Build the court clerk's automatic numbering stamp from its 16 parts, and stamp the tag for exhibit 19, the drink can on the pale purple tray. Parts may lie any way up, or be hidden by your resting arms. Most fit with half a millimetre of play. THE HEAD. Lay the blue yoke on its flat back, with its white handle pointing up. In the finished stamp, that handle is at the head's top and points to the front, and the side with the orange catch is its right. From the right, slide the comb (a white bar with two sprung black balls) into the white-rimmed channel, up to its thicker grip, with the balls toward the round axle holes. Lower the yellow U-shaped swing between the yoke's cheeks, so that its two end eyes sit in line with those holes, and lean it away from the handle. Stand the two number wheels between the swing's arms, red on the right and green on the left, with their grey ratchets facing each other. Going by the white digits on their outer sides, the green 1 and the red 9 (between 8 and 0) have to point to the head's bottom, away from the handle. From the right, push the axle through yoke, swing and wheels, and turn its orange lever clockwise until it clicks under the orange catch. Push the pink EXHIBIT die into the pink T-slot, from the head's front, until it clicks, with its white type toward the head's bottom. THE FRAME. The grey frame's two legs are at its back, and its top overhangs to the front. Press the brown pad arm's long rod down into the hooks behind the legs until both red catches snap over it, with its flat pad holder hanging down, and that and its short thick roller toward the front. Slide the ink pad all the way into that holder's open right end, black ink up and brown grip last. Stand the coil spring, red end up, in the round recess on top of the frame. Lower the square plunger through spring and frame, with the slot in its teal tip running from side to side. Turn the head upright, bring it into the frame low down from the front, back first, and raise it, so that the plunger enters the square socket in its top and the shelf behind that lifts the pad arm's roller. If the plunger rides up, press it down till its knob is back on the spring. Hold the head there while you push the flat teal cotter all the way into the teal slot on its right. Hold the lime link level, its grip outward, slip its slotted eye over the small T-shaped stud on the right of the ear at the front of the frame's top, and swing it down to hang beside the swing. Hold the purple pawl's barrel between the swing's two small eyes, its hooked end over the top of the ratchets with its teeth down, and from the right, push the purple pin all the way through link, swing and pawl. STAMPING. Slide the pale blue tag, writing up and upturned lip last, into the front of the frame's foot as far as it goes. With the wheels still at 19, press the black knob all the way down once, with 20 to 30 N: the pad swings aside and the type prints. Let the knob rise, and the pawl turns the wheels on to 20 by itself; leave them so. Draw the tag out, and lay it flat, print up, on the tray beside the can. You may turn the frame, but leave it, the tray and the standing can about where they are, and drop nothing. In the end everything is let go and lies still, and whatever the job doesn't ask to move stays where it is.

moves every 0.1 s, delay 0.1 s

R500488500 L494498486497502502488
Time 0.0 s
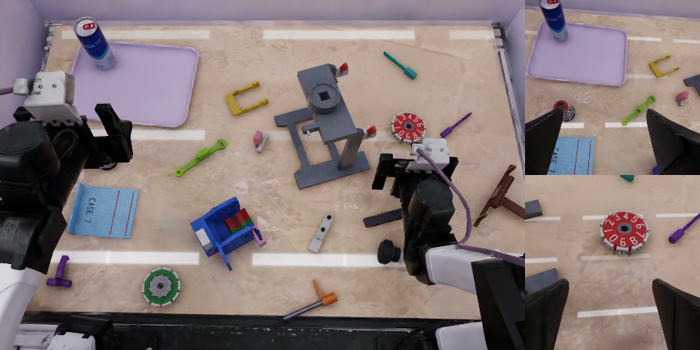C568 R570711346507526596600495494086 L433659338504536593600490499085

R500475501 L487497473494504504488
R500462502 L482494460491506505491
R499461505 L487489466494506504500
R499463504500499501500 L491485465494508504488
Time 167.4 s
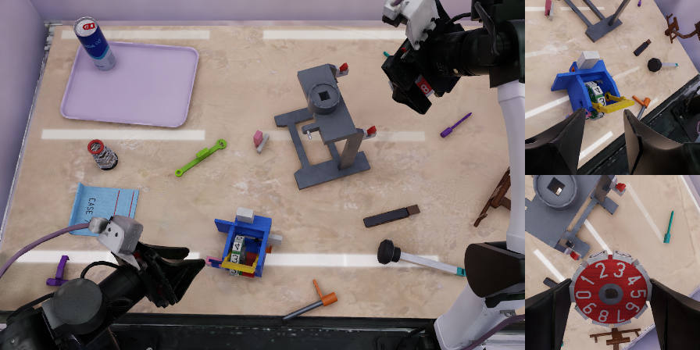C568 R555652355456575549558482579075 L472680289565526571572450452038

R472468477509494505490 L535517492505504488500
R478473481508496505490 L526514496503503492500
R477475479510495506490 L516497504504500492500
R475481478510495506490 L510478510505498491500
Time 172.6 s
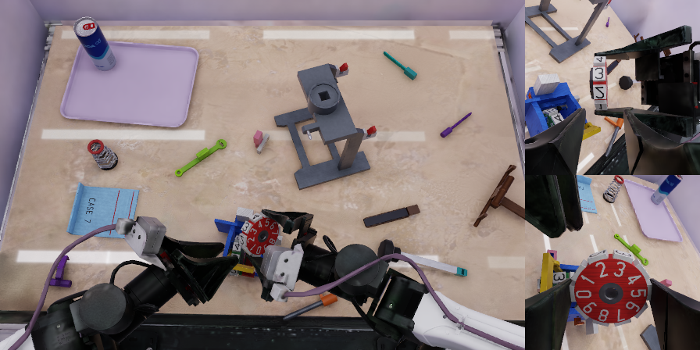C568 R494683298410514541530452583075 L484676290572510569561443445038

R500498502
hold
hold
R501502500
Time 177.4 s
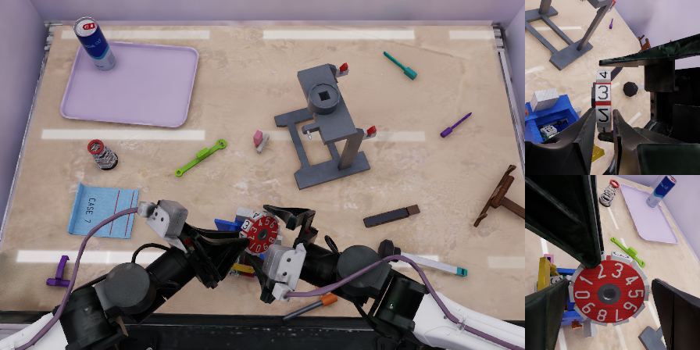C568 R494682298410513542531452582085 L490678296571512569563445445015

R499502500
R500502501
R506507499499500497500
R512512497498500496500
R517511493498499496500
R519509492499499496500
R515508492499498496500
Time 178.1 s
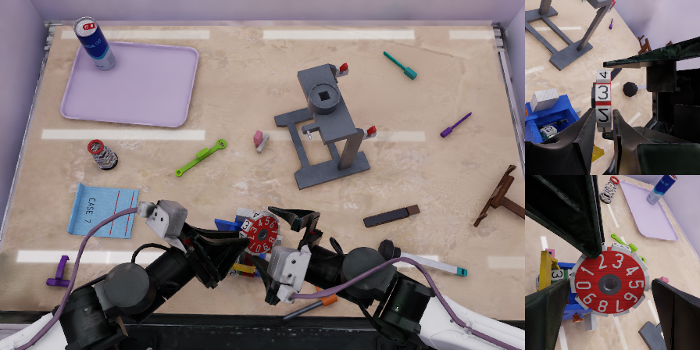C568 R498682297410513542532452582085 L490678296571512569563445445015

R515503492499499498500
R518500491499500499500
R515502493
R510504495
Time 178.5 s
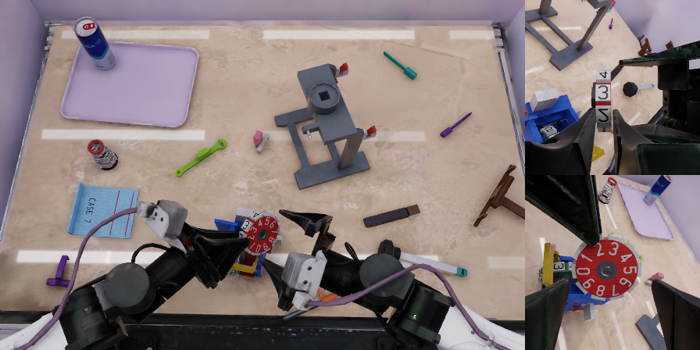C568 R502678295410510542533452581085 L490678296571512569563445445015

R504512499498500497500
R502517500497500495500
R502515500497500496500
R502513500498500496500
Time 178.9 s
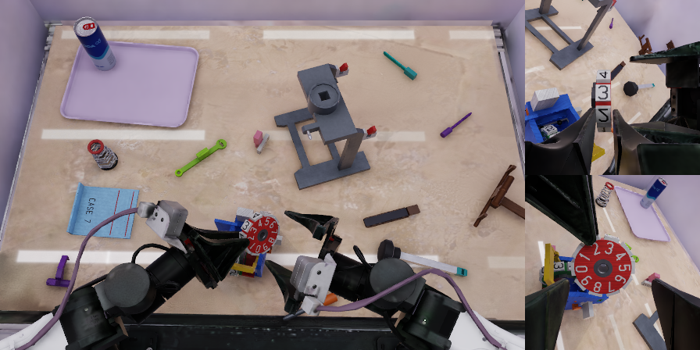C568 R503678294410510543533452581085 L490678296571512569563445445015

R501511500498500497500
R501507499
R500503499
hold
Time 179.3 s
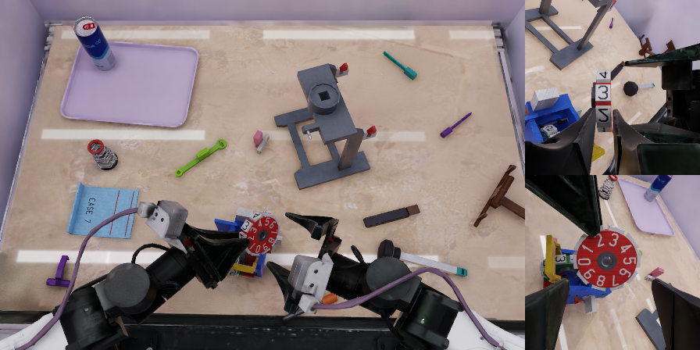C568 R503681294411514543532452582085 L490678296571512569563445445015

hold
hold
R509494503498504502500 L500500500496500503490
R517488507496509503500 L500501500493500507490
R525483510493514504500 L500502500489500510490
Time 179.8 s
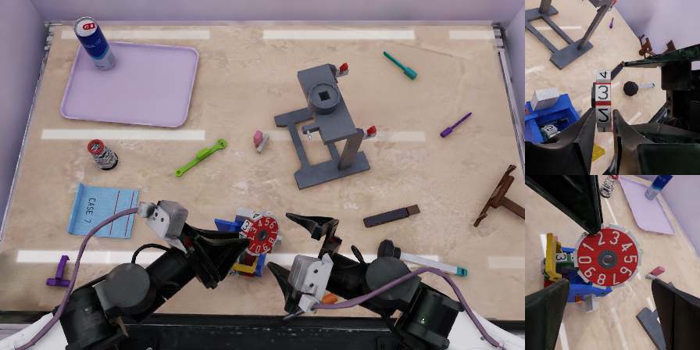C568 R505681295411514544533453582085 L490680296571515569564446446015

R529480512492517504500 L501498501488499511490
R536481513489520504500 L501494502486499513490
R542479514488522504500 L500494502484499516490
R537482512489519504500 L498495502485498514490
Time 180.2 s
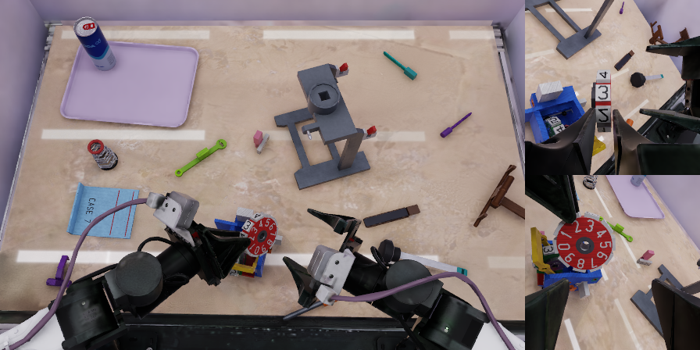C568 R514677297418515556546460579085 L491678297568529567571449451015

R539483510488518503500 L497495500484499515490
R540486508486518503500 L495498499483498517490
R533489506488515502500 L495499499485498515490
R534487502488514503500 L496498499484498515490
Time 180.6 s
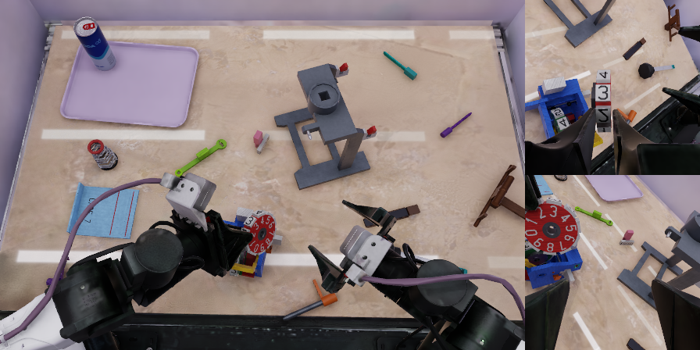C568 R526672300428517568561469573085 L492674298562546564578455457015

R535487500486513503500 L493500498482498517490
R543483504486517503500 L494499499481497519490
R545480504486518504500 L494499499480497519490
R532486500489513503500 L491503496483497516490
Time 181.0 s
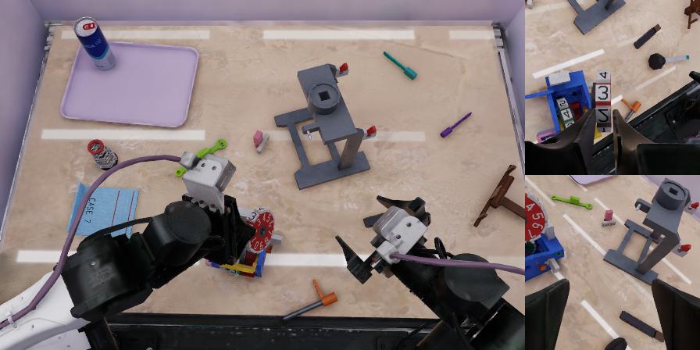C568 R539668303441524577574478563085 L494673299553562558585463463015

R531490500488513502500 L488506495482497517490
R533492502486513502500 L488507495482496518490
R527491503489511502500 L490504496485497514490
R530488505490512502500 L490505496484496515490
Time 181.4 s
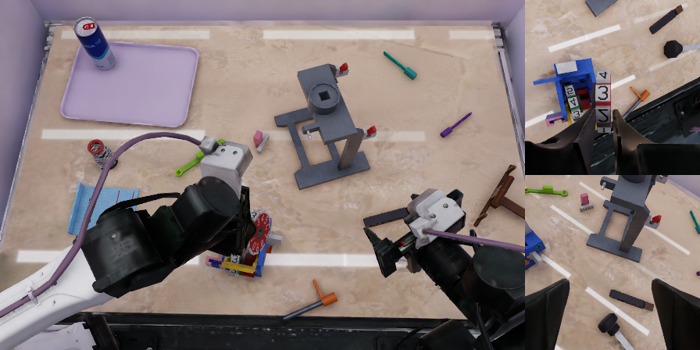C568 R552666305457532584585484550085 L494673300542575551590472468015

R527488501490510501500 L487508494483496516490
R524486501492508501500 L489504495484495514490
R529483503492511501500 L490507496484495515490
R529485503491510502500 L487509494482495517490
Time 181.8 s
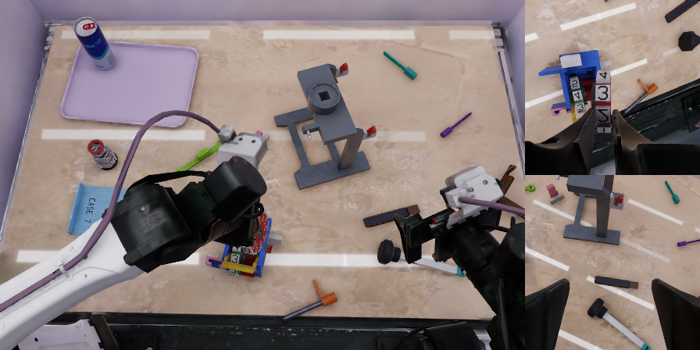C568 R561664306468540586592490539085 L494675301531585543594480472015

R524486502492508501500 L488507494484495515490
R522487502493508501500 L487508494483494517490
R515491499494505501500 L485510492481494519490
R519490499494507501500 L488509497481494520490
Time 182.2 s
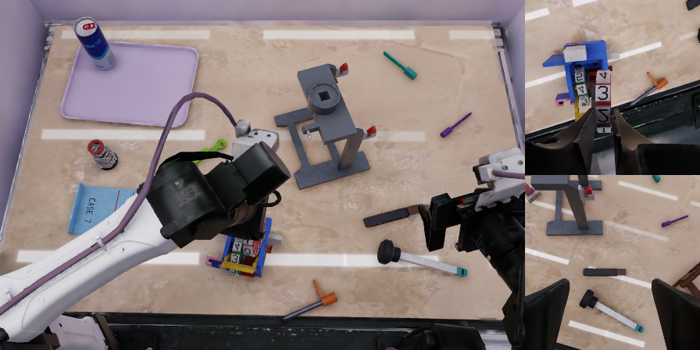C568 R570662308478548585596495527085 L495678302519592533596489475016

R524489501495509501500 L490511500481494520490
R514490501496505500500 L487508496484495516490
R511490501497504500500 L484506491488496511490
R510489501498503500500 L482503488492497507490
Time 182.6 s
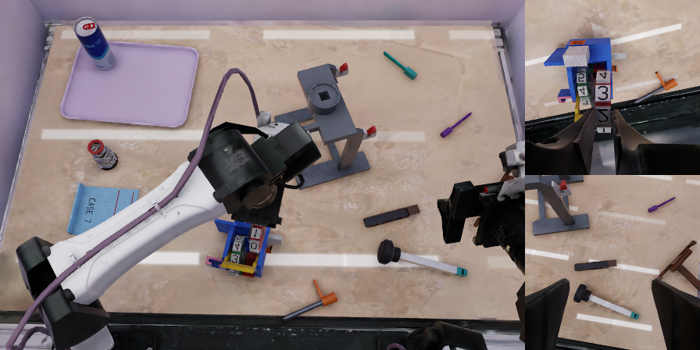C568 R577661308486553584599499517085 L497682305506597523597499478016

R512487502499504500500 L484501489494497505490
R512487503499505500500 L485503491495497504490
R509489502499503499500 L485504491495497504490
R507489502500502499500 L486503492495497503490
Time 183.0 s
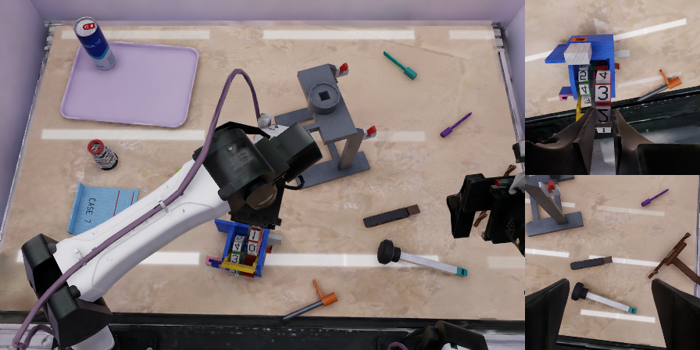C568 R580660309490555583599500511085 L497684304505597522597500477016

R509489502500503499500 L487501493496497502490
R509488502500503499500 L488500493496497502490
R508488502500503499500 L487500493496497502490
R505489501 L487497493496497502490
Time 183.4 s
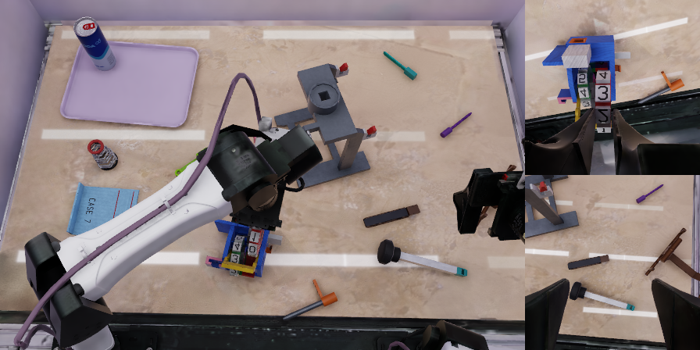C568 R583660310493557582600501507085 L497686304505597522597500477016

R502490500 L486496492496497502490
R501490500 L486495492496497503490
R501490500 L485495492496497503490
R502491500 L485495491496497503490
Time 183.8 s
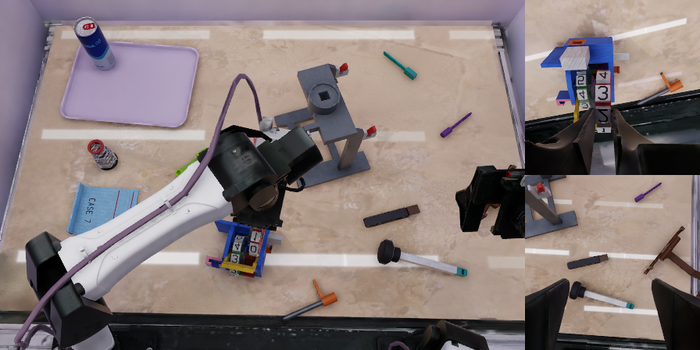C568 R583658309494557582600501507085 L497686305505597522597500478016

R502496500 L485495491496497503490
R501499500 L487495491497498503490
L490498493497499503490
L494501495498500502490
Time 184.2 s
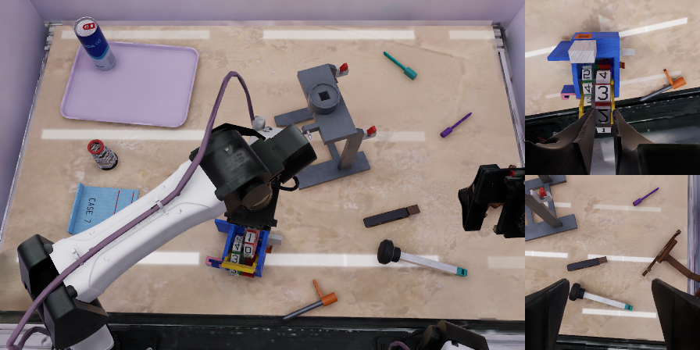C568 R583657309494556582600500507085 L494684303504598521598501480016

L498503498
L500502500
hold
L502500501
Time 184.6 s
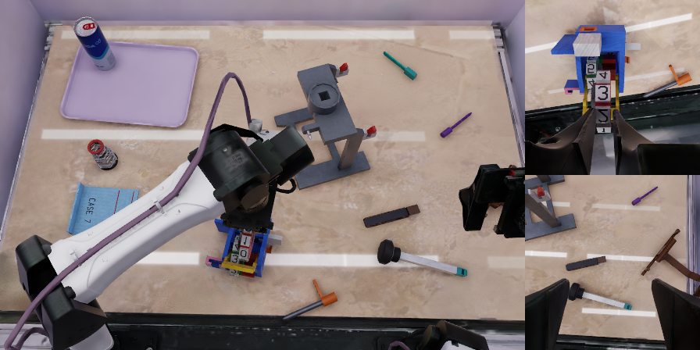C568 R584657309495557582600500506085 L493684302502598519598502480016

L502500501
L502500501
L502500501
L502500501
L502500501
L502500501
L502500501
L504504503501499499490
L506507504501499498490
L506507504
L504510503
L503511502500499499490
L501511501
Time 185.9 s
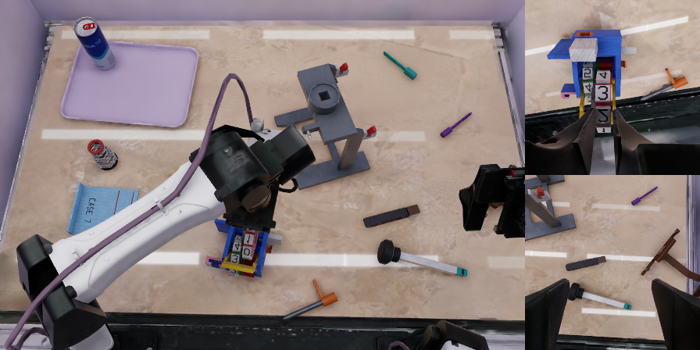C568 R584657309495557582600500506085 L495686303504598520598501480016

L500510500
L498509499500500500490
L497508499
L498504499
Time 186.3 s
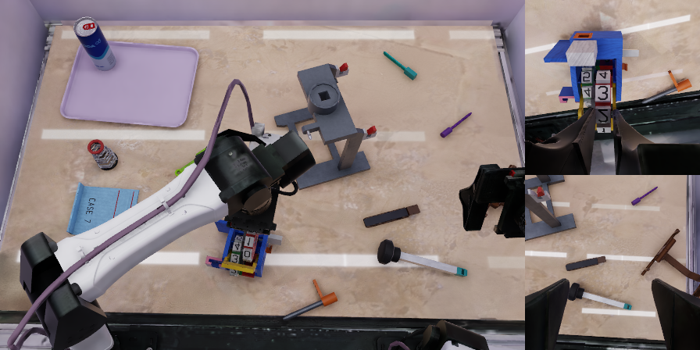C568 R584657309495557582600500506085 L494690303502598519598502480016

hold
L500498501
L499497500
L499498500
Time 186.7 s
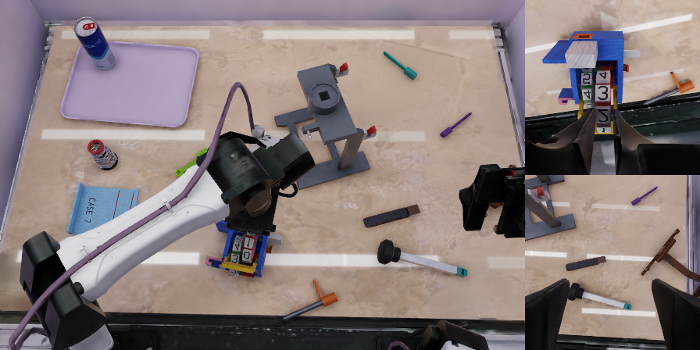C568 R584657309495557582600500506085 L494690303503598519598501480016

L498498500
hold
hold
hold
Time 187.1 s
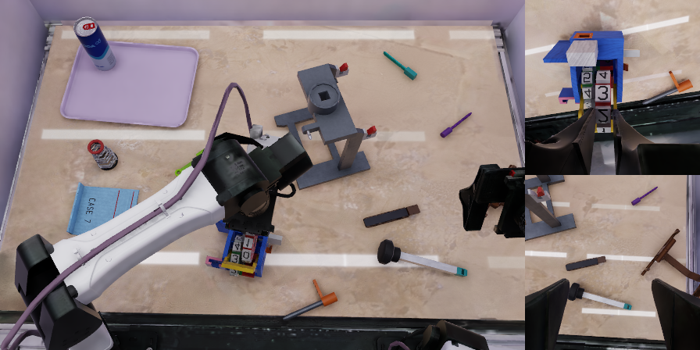C568 R584657309495557582600500506085 L494689303504598520598500480016

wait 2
L503504499
L506507497500501499490
L505510495499501500490
L503512494
L502508495
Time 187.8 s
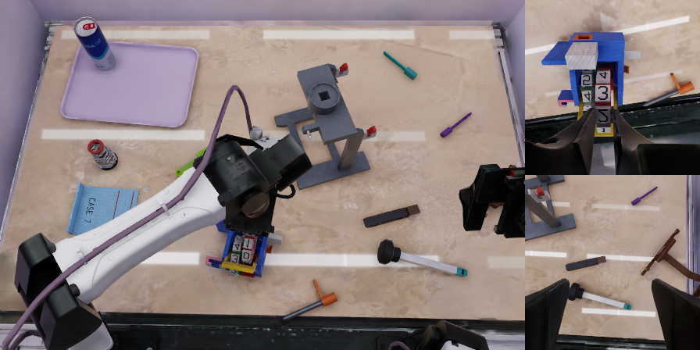C568 R584657309495557582600500506085 L494692303503598519598501480016

L503504496
L506504497500500501490
L508506497
L508507496
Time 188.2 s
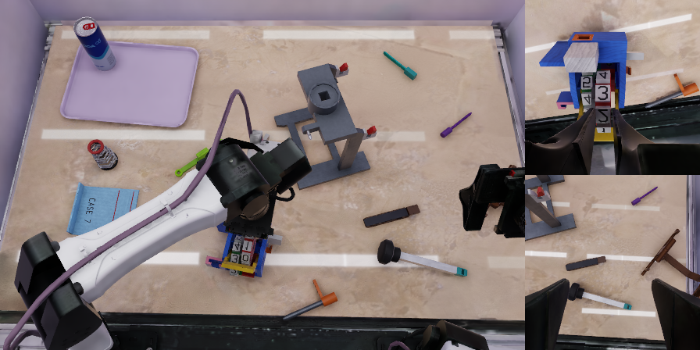C568 R584657309495557582600500506085 L494694302503598519598501480016

L508508496500500502490
L506508497
L505508497
L505507499501499501490
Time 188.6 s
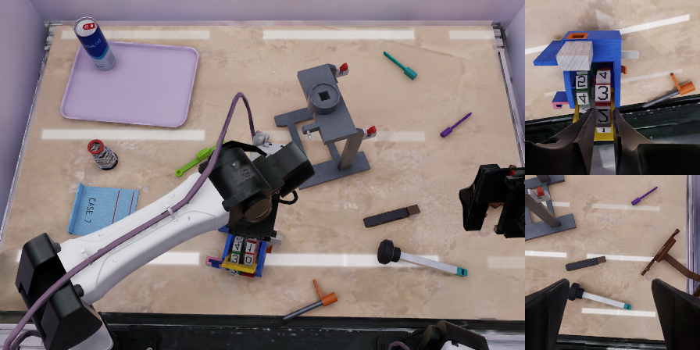C568 R584657309495557582600500506085 L495694301504598519598500480016

L506507500502499500490
L505512498
L503514496
L498513498501500501490
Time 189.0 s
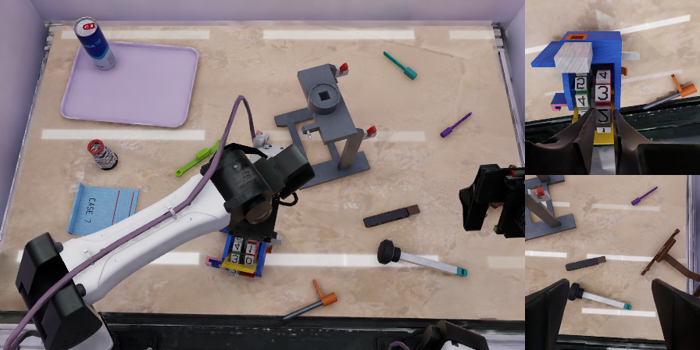C568 R584657309495557582600500506085 L495697301503598519598501480016

L493508501
L494501502
L496498502
L499496501501500501490
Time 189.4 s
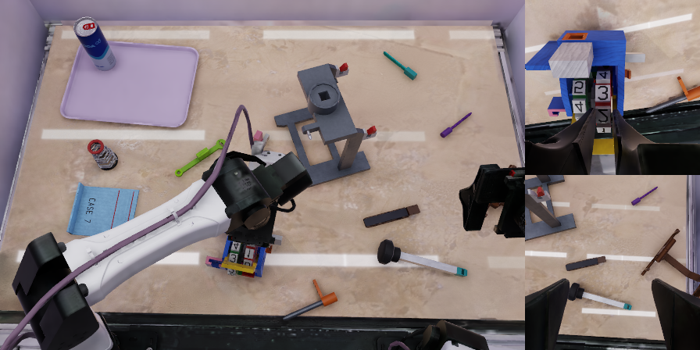C568 R584657309495557582600500506085 L494699300503598519598501480016

L500497500
L505497499501500503490
L509497497501501503490
L508497498
L507499499
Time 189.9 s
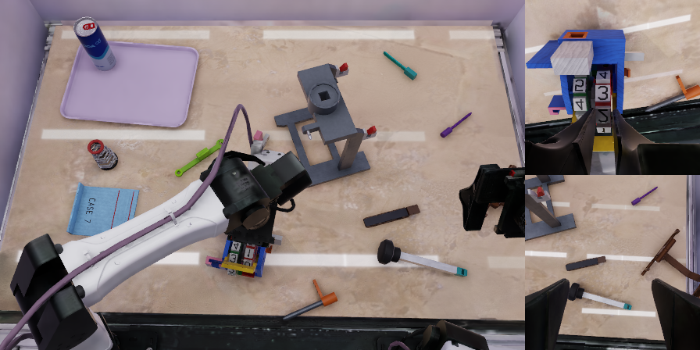C568 R584657309495557582600500506085 L495698300504598520598501480016

L504502500
L504504501501499502490
L505507501502499501490
L507511500502499500490
L506515499
